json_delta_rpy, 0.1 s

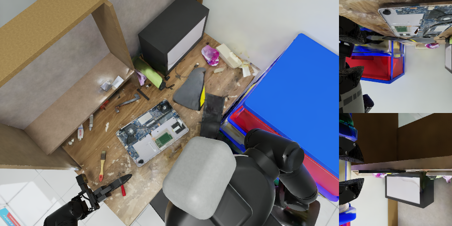R 119 -282 1, 88 -48 -1, 1 0 100, 30. L 263 191 127, -13 -99 0, 0 0 100, 43. Camera 152 40 1092, 22 -19 -96, -66 -75 0

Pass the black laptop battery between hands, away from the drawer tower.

{"right": {"position": {"x": 3.2, "y": -1.5, "z": 0.3}, "grip": 0.31}, "left": {"grip": 0.45}}
